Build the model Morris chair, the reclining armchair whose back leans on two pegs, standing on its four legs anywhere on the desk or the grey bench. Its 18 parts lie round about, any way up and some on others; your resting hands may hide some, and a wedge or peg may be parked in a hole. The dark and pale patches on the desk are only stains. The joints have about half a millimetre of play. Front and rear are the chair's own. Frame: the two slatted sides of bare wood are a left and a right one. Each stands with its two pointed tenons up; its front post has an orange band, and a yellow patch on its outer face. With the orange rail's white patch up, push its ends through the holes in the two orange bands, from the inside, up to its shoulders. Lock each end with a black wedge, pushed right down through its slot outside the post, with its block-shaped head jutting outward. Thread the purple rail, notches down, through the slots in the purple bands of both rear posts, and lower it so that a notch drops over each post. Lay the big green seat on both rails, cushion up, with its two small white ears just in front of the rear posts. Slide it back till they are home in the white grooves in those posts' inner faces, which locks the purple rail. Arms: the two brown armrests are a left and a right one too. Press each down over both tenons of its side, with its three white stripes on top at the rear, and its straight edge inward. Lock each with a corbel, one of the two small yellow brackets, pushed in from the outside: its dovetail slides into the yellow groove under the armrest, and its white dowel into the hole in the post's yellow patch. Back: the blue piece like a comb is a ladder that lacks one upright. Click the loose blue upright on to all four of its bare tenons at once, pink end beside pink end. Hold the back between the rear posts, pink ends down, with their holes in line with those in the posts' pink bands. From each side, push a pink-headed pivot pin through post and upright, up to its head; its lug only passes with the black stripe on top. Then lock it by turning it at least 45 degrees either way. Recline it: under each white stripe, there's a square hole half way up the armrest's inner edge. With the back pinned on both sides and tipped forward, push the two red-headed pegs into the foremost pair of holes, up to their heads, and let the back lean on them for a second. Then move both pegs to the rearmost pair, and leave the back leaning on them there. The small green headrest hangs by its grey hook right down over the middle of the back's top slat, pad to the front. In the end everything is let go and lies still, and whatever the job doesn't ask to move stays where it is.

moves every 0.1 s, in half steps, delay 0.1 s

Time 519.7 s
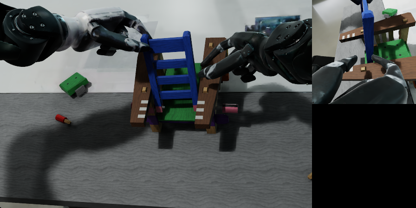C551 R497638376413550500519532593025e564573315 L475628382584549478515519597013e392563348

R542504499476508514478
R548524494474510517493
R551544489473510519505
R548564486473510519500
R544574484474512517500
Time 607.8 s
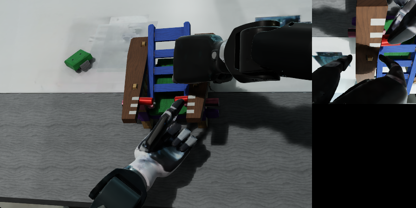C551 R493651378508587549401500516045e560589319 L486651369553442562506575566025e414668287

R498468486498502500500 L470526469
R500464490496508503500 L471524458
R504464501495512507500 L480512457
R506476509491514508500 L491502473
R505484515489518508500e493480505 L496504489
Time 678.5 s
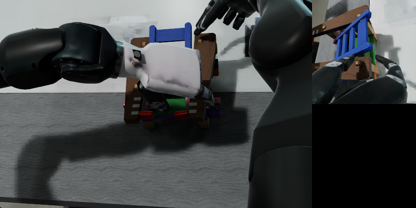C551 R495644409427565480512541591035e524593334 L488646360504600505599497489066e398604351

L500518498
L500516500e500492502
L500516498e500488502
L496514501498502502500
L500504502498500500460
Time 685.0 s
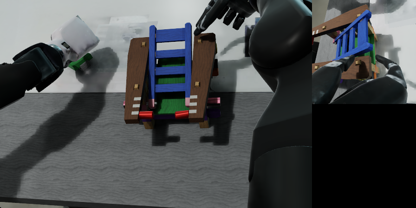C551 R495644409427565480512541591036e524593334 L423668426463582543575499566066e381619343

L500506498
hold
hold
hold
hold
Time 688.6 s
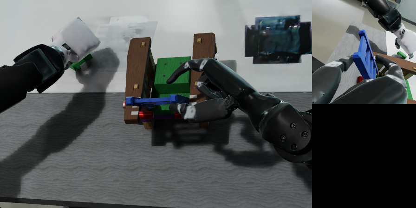C551 R484631356406533511500469595036e573599304 L423669426463583542575500566066e382622342

R501522480505500507500 L490528512e514516498
R499518482505500505500 L490526510e513516496
R523504492e517516469 L493522507
R544490497498500498500e529496458 L495518507498502500500
R560478520496502489500 L499510504498502500460
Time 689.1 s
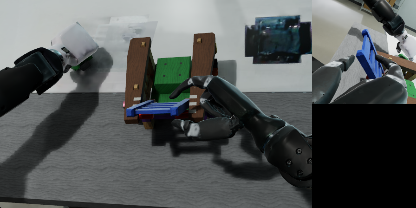C551 R485634352405530510499465594036e575604300 L421675428463584541575501566066e384624341

R564470542497502480500 L500500502500500500460
R546466541501502482500 L504496501502500500460
R530466548502500477521 L502496502502500500460
R523472553497496468521e498448513 L502496502502500500460
R509478555496496464511e486452527 L502496502
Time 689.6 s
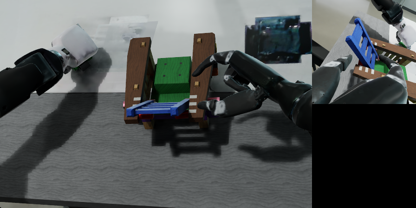C551 R495630359411546506492472596049e579593298 L420676428463584540575501566053e385625341

R497484551499496468500 L502498502
R485496543496494466500 L504476497
R477498543494494466500 L505456493
R477498541494492466500 L514444475497508496490
R476498539495492468500 L516436465493512495490
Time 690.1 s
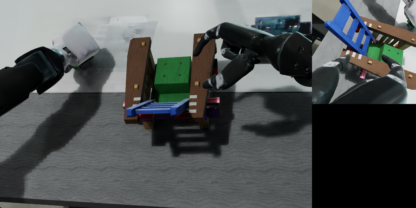C551 R496631370430571500482482597053e573583306 L422672426463584540576502565053e383623341

R480496528499496480500 L510456476495510497490
R482496523499496482500e461460533 L513462471495512497490
R488504522496496478500e455454534 L521464454491516497490
R486500527498494476500 L524458451491518495490
R483496529498494476500 L522454452491518495490
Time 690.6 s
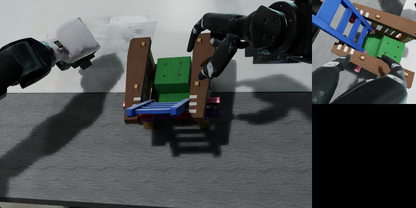C551 R493633376445584494476491597053e563574315 L427663416470588538583504556053e375618340

R483502529496494474500 L522452450491518495490
R482502527496496476500e437456535 L524454451491518495490
R480502528496496476500e430454532 L524454451491518497490
R480500528498494474500 L526454449491518497490
R478496528498492478500 L524454453491518495490
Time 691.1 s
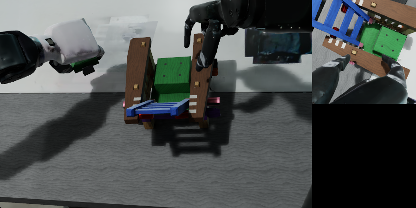C551 R491635383464593488472502596053e550566322 L434654402479592533591506541053e369612340

R480502526496494476500 L524454453491518495490e485452507
R484506527496496474500e419470526 L524452451491518497490e487446506
R482506527498494476500e417472524 L522452454494518499490
R478502526498492474500 L526452453493518497490
R476502526496492474500 L528454449489520496490
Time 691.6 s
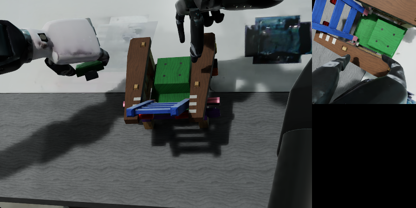C551 R489637389484597483470512595053e535561328 L441645389487595527596506526053e366603341

R478504526496494476500 L526456451491520495490e497454507
R478508526496494476500 L524454453493518497490e497450507
R480510526496494476500 L524452449491518497490
R478510524496492478500e419516512 L526454453491518497490
R480512524496492476500e417524512 L526456453493518497490
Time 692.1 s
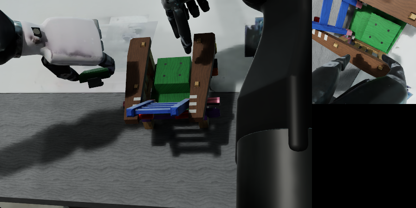C551 R486638395504597477471523593053e518563332 L448635376494598519599505509053e366595342

R482514523496494476500 L528458453493518495490
R479514520497496480500 L525462457493518497490e507458505
R485516509498496488500 L514478477496510499490e505460503
R488530502497496494500 L509480482498508500490
R496536503 L508480478496508499490
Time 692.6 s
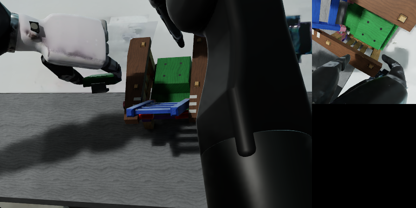C551 R483640399519595475472530591053e504569334 L453628366498599513600503497053e368588343

R498538502497498496500 L510478478496508499490
R498534498497498494500 L509482482498506498490
R495522497 L506488489
R495520497 L506490489498504498490e502476500
R500520498 L506490487e502472500
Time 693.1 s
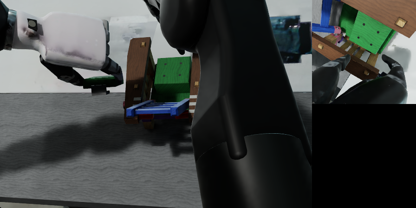C551 R482645400522594474472531591054e502575335 L455625362500599511600501492053e368585344

R502522500 L504488489498504500490
R500522500 L506486489498504498490
R498522500 L506486489498504498490
R498516498 L505490491
R500510498 L503494495
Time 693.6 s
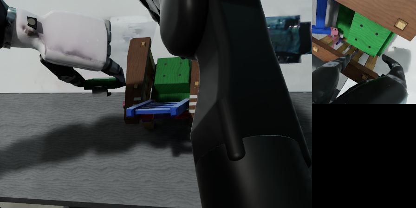C551 R482649400522594473473532591054e501577335 L456623360500600509599501489053e369582344

R500506500 L502498498
R500506500
R500504500 Le500488498
R500504500 Le500488498
L500496498
hold
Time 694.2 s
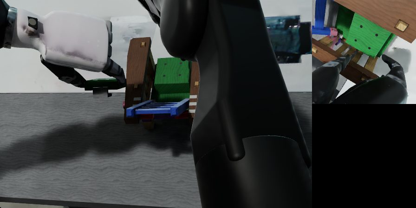C551 R483650400522594474472532591054e501578335 L457623359500600509599501488053e369581344

hold
hold
hold
hold
hold
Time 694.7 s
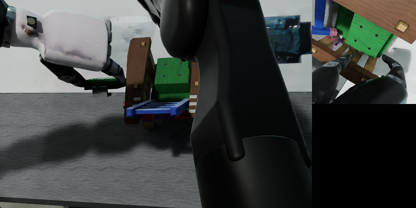C551 R482650400522594474472532591054e501579335 L457623359500600509599501488053e369580344

R500512500
R500524500502502500500
R500532498
R499532496498500500500
R499526496
R500520498
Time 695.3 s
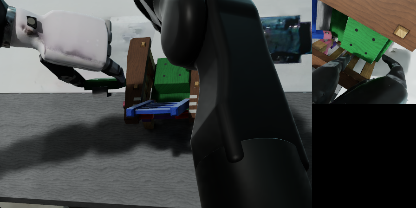C551 R482655400522594474472531591054e501582335 L457623359500600509599501488053e369580344

R499512496
R499506494
R500502490
R503498491
R503494491
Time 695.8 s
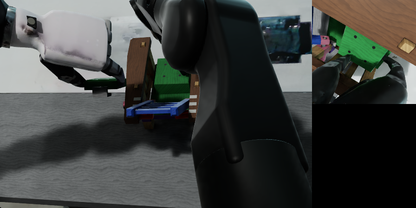C551 R481658398523594474471532590054e501583335 L457623359500600509599501488053e369580344

R503494491
R503494491
R503494491
R503494493
R501494496
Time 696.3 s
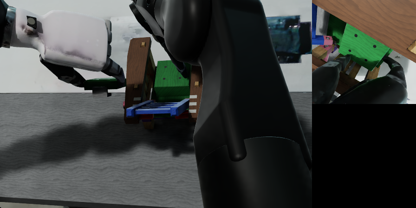C551 R482658397524594475471532590054e502580335 L457623359500600509599501488053e369580344

R502494498
R502494498
R502494498
R500496498
hold
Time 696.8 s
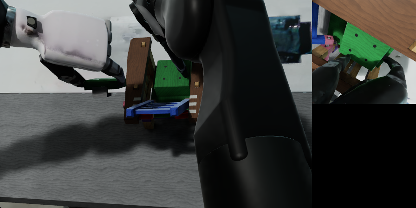C551 R482658396524594475471531590054e502579335 L457623359500600509599501488053e369580344

hold
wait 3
R500500498500502502500
R501500496
hold
R499500496
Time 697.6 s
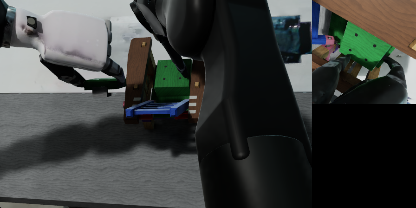C551 R482657396523594475472531591054e503578335 L457623359500600509599501488053e369580344

hold
hold
hold
hold
R501502506
R504504511
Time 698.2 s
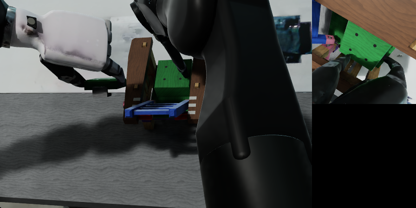C551 R483657396523594474473531591054e503577335 L457623359500600509599501488053e369580344

R504478513
R502458510
R508440509503498504500
R512426510505496507500 Le500484498
R535436502507492517500 L523504492e520486509
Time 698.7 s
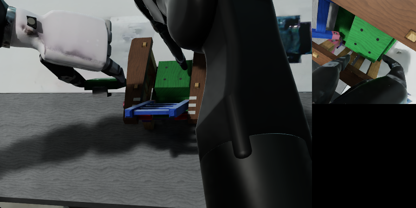C551 R483651396521594473471532590054e506574335 L457623359501600509599500488053e370580344

R547450492510486525500 L546506486498502500490
R562460485511490531500 L565512475496506499490
R566464485514494532500 L570514472496506499490
R566468485518496531500 L561514475
R564474481518498531500 L553512479
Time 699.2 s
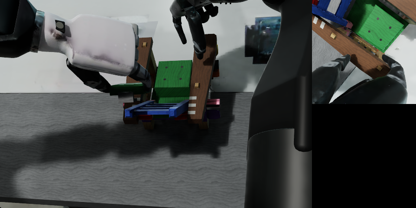C551 R491641393500598483456515589054e527563331 L468625355502600506599499488053e378580348

R563478479520500531500e620504455 L531508489
R563482479522504531500e618514451 L513504494
R565488477522508531500
R565490477523510529500
R563492475525512526500
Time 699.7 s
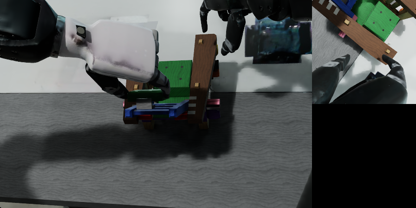C551 R503634388473596503456485589054e552563321 L474626353502600505599498486053e384581350

R563496475524514524500
R561500475522516523500
R561502475522518523500
R558506474524520520500
R560510473522524521500
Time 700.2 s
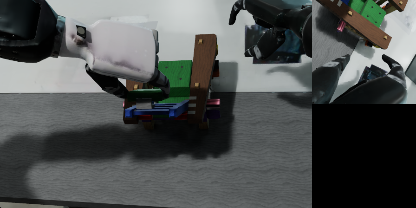C551 R514630383455585528472457586054e568568309 L474626353502600506599499486053e384581350

R556512472519524519500
R556514472519526517500
R554516472517528517500e538552459
R552518471517528517500e534556460 Le500488500
R552520471515528514500 Le500488498
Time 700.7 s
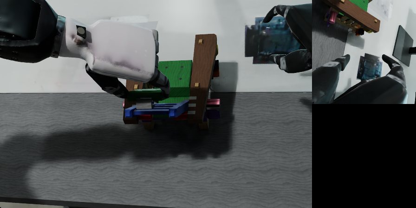C551 R526629378450568554500437578054e577578300 L474626353502600506599499486053e384581350

R548524472510526510500
R533518478507518507500
R528516483505516503500e515540471
R526512487506514501500e515540471
R526514485505514503500
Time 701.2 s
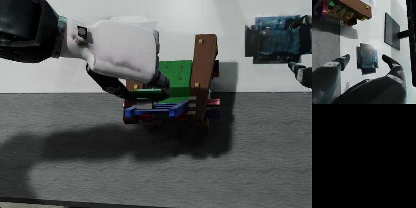C551 R534631374456558569518431570054e581587294 L474626353502600507599499486053e384579350

R524514486502512502500
R513508492
R513506494502506498500e508524478
R517504493504508497500e510530476
R520510488504510499500
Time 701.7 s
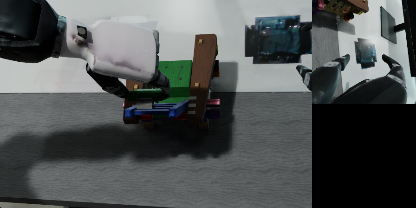C551 R537631372461555574523429566054e583592291 L474626353502600507599499486053e384579350

R518512489502508500500
R509506494
R506502497e502510489
R504500499e503510491
R506504497
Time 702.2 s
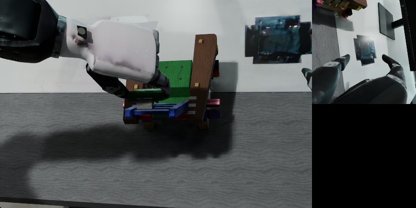C551 R539632371463554576526428564054e584595288 L474626353502600506599499486053e384579350

R506504497
R504502499
hold
hold
hold
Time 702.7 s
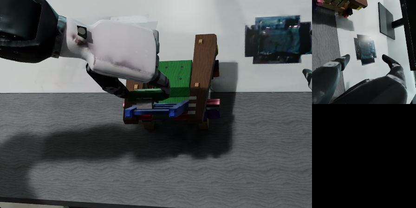C551 R540633371464555576526428564054e584595288 L474626353502600506599499486053e384579350

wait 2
L499506496498500502490
L499512492
L498514488498498502490
L496512490
L497514494
L499516494
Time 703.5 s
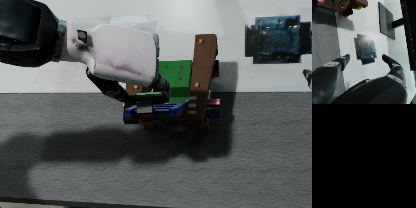C551 R540633371464555576526428564054e584596287 L473627352501600506599499488053e384579350

L500518498
L500518502
L498514502
L500508502
L500504500
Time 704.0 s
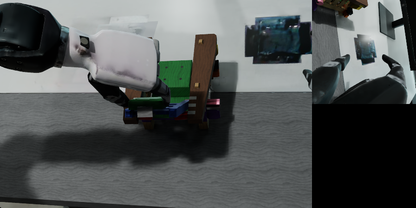C551 R540633371464555576526428564054e584596287 L473629352500600505599500488053e384581350

hold
hold
hold
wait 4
L500504500502504500490
L502506502506506499490
